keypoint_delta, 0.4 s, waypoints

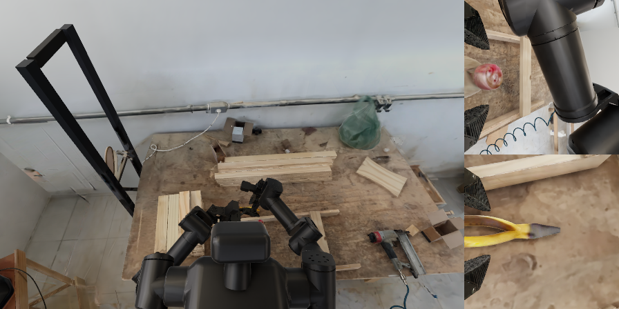R 108 1289 627, -32 95 -3, 19 10 98, 60. L 139 1076 444, 91 41 -1, -1 0 -100, 72. Camera 1308, 0 78 63, 100 -1 0

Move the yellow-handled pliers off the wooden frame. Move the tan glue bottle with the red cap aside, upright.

R499505499500499504498499495 L500501500500498505500498496
